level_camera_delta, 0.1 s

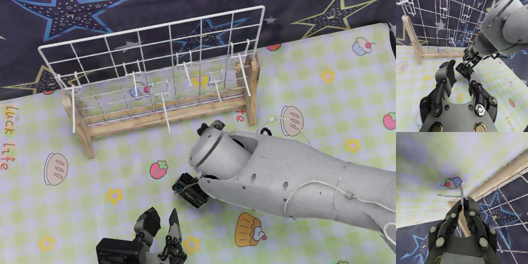R 38 994 333, -1 88 47, -79 -30 54, 3. L -55 861 149, 16 12 98, 95 -28 -13, 23. Camera 1044, 0 95 33, 100 0 0

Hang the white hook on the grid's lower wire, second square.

R495478489494510512497 L498500500506500497499
